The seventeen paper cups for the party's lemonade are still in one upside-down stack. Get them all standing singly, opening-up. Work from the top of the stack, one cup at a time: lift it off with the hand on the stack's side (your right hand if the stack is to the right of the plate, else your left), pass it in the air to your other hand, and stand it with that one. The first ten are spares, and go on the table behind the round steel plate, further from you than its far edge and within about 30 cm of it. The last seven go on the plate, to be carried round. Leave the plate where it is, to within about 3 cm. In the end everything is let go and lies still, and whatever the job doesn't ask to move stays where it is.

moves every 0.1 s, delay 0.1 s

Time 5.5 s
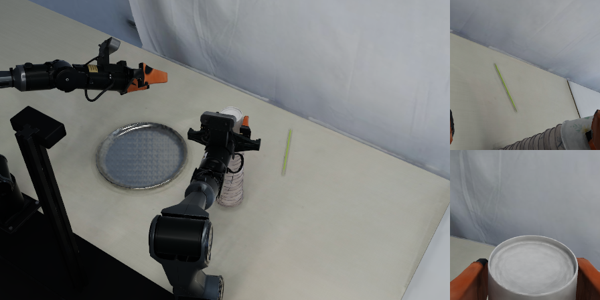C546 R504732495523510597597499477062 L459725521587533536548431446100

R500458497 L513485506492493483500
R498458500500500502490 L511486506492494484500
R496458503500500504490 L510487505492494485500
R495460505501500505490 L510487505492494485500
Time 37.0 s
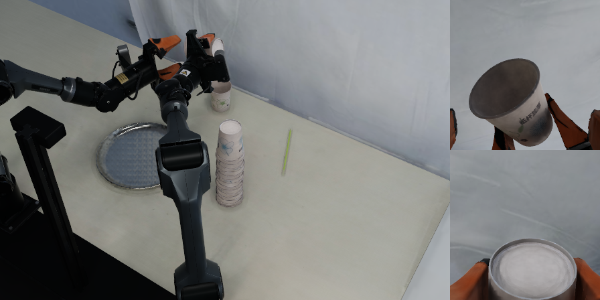C546 R493719545540508591523595481056 L470721542579484560496402479096

R497500505506502515500 L498507495490500487500
R497500505505502513500 L497507495490499489500
R498500503502501508500 L498507497494499495500
R499500501501500505500 L498507499497499498500
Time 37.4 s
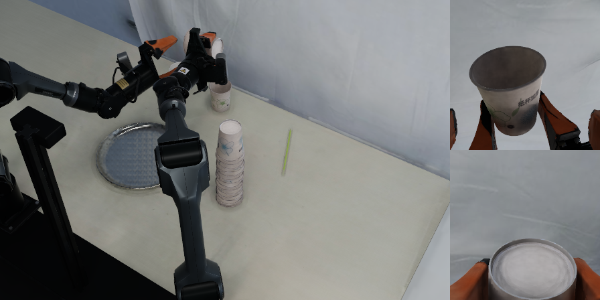C546 R493719547542509590509599486056 L470721541576479561483402487096

L498508501
L499508500
L499509500
R498499500 L499508500
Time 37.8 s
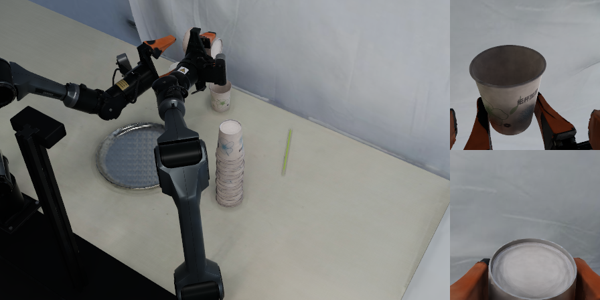C546 R493720547542510590506599487056 L470721540575477562479403489096

L499507500
L500504500
R498499500 L500502500
hold
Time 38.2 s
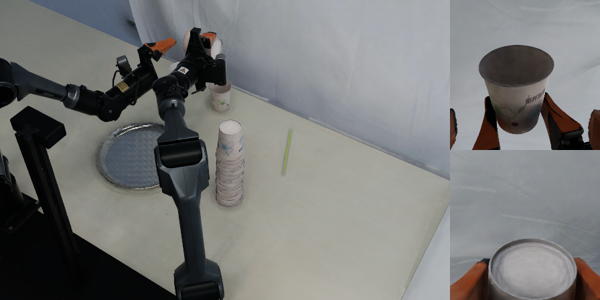C546 R493720547542510590505599487056 L470723540575479562481402490096

hold
hold
hold
hold
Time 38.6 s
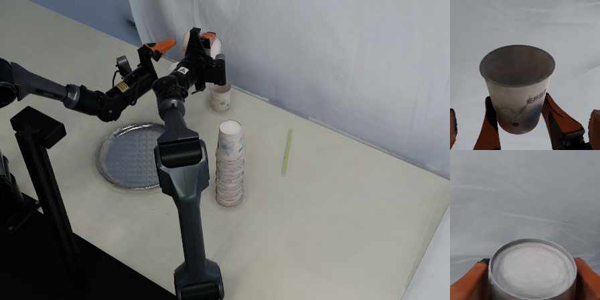C546 R492720547542510590505599487056 L470723540575479562481402490096

hold
L500501501
L499501501
L504501507
L508501514
L519496521
L527490527
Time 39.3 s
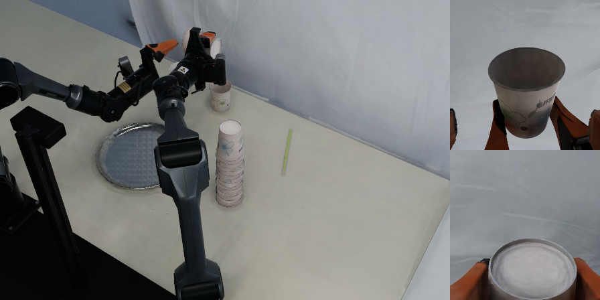C546 R492719547542510590505599487056 L471724542575480563482402490096

L524490522
L522491520
L522491519
L519491517499501500487
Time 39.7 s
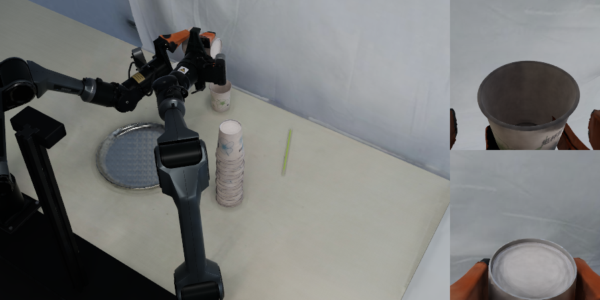C546 R492719547542510590505599487056 L479722550575479563481402490096

L514492513500501500487
L508494508500501500472
L504496505500501500478
L502497503500501500489
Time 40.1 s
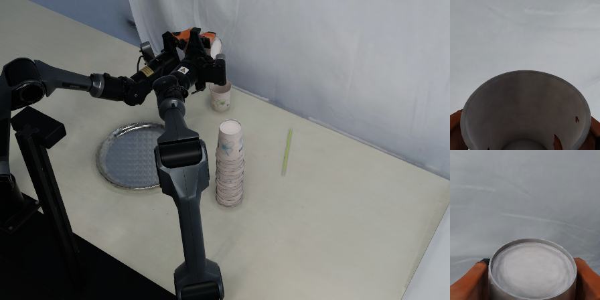C546 R492720547542510590505599487056 L483721553575479562481402490070

L501499503500500501494
L501499503500500501494
L501499503500500501494
R500499499500500499536 L501499503500500501504
R500499499500500499536 L500499503
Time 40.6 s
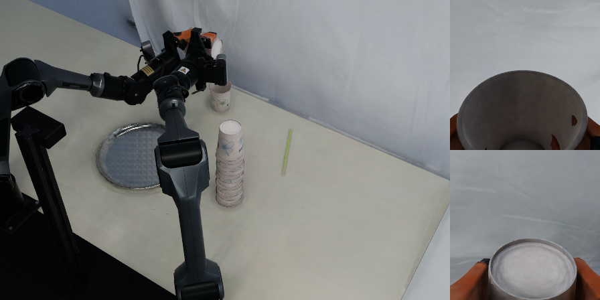C546 R493720547542510590505599487056 L484720553575479562481402490067

R498499492499500497523 L494501506501500502500
R498500485498499495505 L490500507502500504500
R498501472496499491500 L482503514505499508500
R499501463495498487500 L475507519507499512500
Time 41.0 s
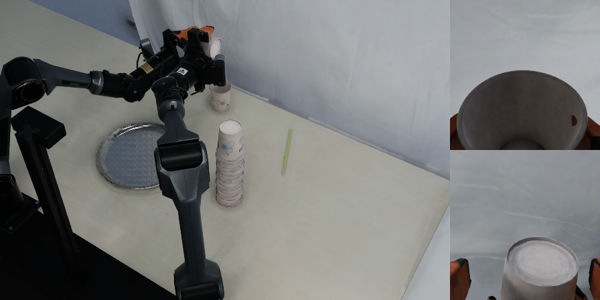C546 R491718544541510591507599486091 L482722556576482562485402489067

R501500465495499487500 L476507518507499511500
R504500464496499487500 L477511519506499511500
R506501461496500487500 L478515521506500511500
R507503458495500486500 L477519524506500511500
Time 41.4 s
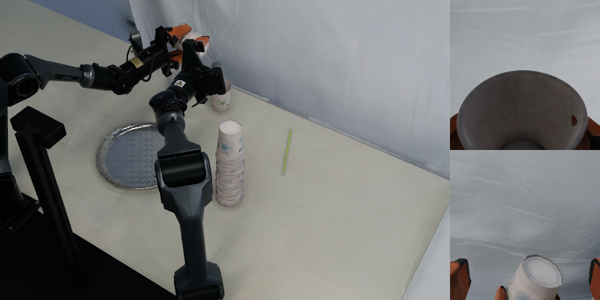C546 R491718532538509592520596482091 L474725564577488563500402482067

R507502469496500489500 L483513516505500508500
R508502469496500489500 L485517516504500508500
R509503465496499489500 L484523519505500510500
R510504460495499487500 L482528522506500512500
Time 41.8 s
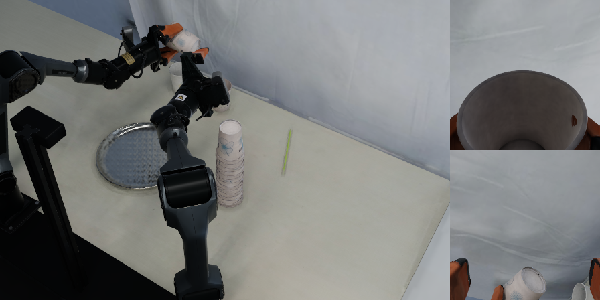C546 R492717522537508592529593479091 L468729571577491563509403476067

R507504471496499490500 L485522516504500509500
R506505470496499490500 L486521516504500508500
R507506466495498489500 L485521518505500509500
R508507460494498487500 L483525522507500511500
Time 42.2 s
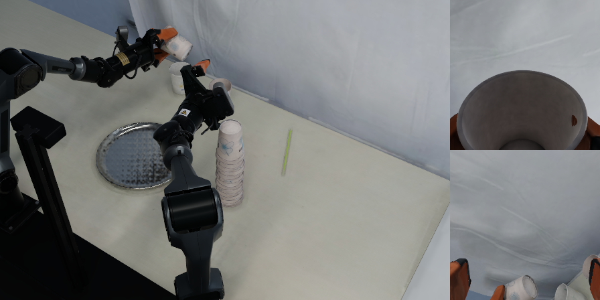C546 R494717508536507593541588477091 L462738580577499563523407471067

R506506472495499490500 L487517516506500508500
R507510472495499489500 L487514516507500509500
R507515468494498487500 L487513519509500510500
R507516469493498488500 L488512518509500510500
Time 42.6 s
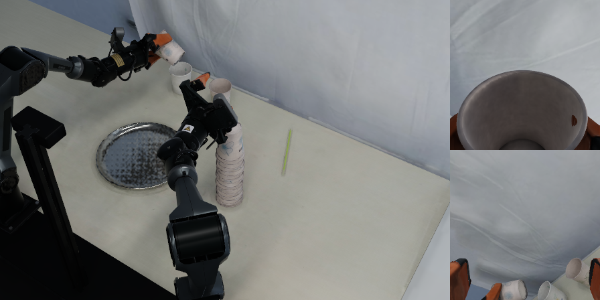C546 R496717497534507594552582475091 L456747587576506564535412467067

R508519470493498485500 L486515520510499513500
R508523470492498483500 L485517521510499516500
R507528472491497481500 L486517521511499518500
R506528477491497480500 L487517519512499519500
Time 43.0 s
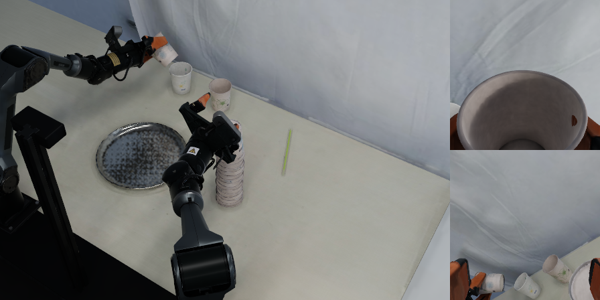C546 R498722486532507594565571473091 L451754594574512566549423459067

R505527483491496480500 L490516515512499520500
R504526487492496480500 L492514513512499520500
R503524490492496480500 L494512510512499520500
R503522492492497480500 L494510509512498519500
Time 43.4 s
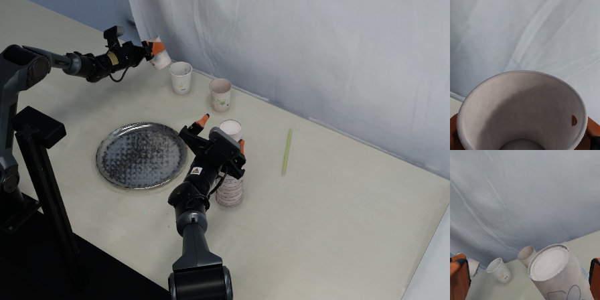C546 R499730480529509595580553471091 L447760599570521569565442451067

R503519494492497481500 L495509508511498519500
R503517496492497481500 L496507507511498518500
R502513497494498486500 L499503504507498512500
R502512498494498486500 L500502502507498511500
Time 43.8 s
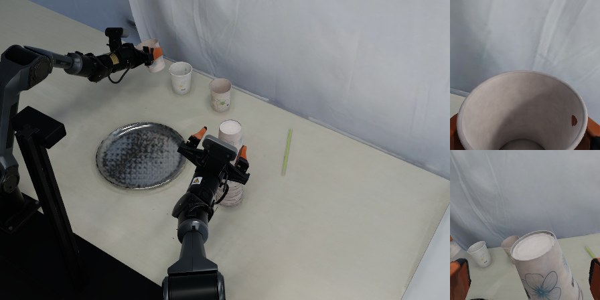C546 R499735478526510596590533472091 L444764603563528573577465447067

R503512499494498485500 L502502501508499513500
R503510499494499488500 L503500500507499510500
R503511499494498487500 L503500500508499512500
R503512500493498485500 L503501500509499514500
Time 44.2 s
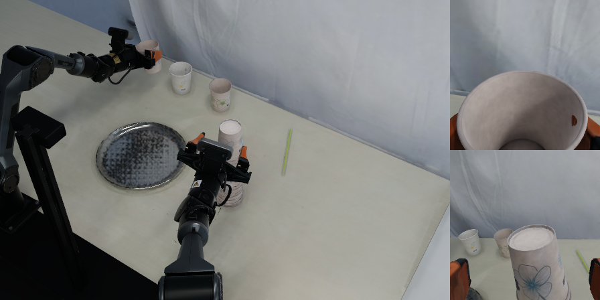C546 R499737477524511596595518474091 L443766604557531576582481446067

R503513500493498485500 L504502499509499514500
R502513500494498487500 L504502498507499511500
R503511500495499492500 L504500498504499506500
R503508500497500496500 L504498498
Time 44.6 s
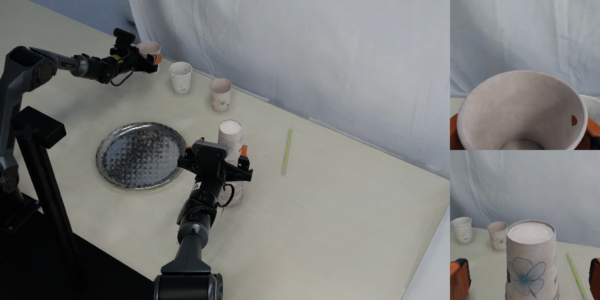C546 R499738477523512597597504477091 L443768604552533578584498445067

R503507500 L504496498
R503506499 L504495498
R503506499 L505495498
R504506500 L505495498
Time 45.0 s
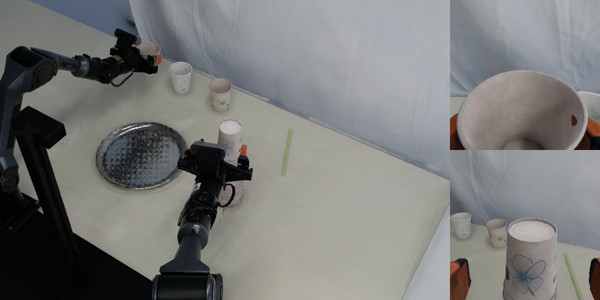C546 R499739477522512597598499478091 L443769604551534579584501445067

R503504500 L504496498
R503503500 L502496499
L501497500
L500497500
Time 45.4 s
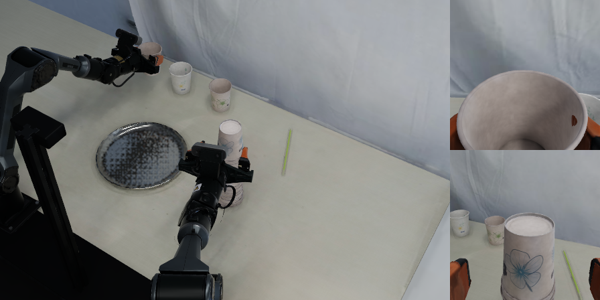C546 R500740477523514596597499477091 L444768603551534579584500445067

L500497500
L500497500
L500497500
L500498500
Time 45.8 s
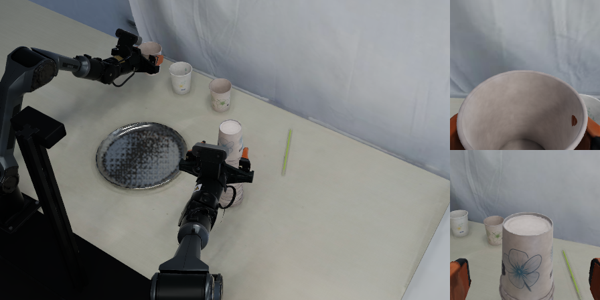C546 R500740477523514596597500477091 L444768603551534579584500446067

hold
hold
hold
hold
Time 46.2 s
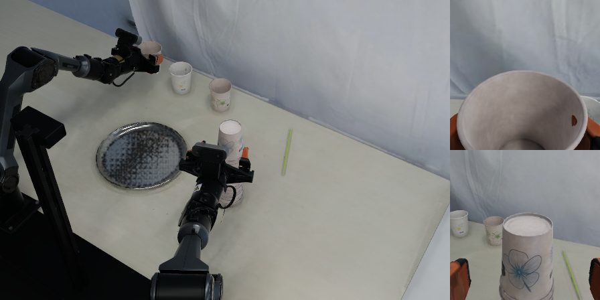C546 R500740477523513596597499477091 L444768603551533579584500446067

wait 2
R501500507 L500507500501500499500
R503499513 L501514501
R505497526 L501530501501500499500
R507493536 L502546501500500500500
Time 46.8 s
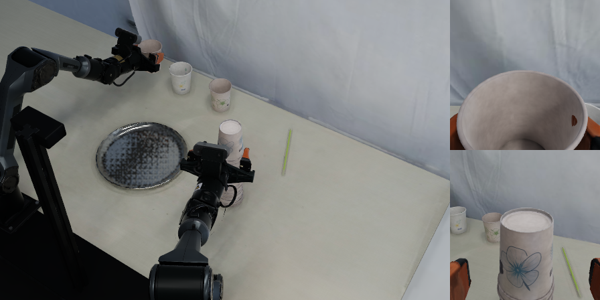C546 R501742479524516596597499476091 L444767604552529580584500446067

R506491532 L501545499
R506492531503500500500 L501544499499501500500
R506494532 L500541499
R506494528503500500491 L500535499
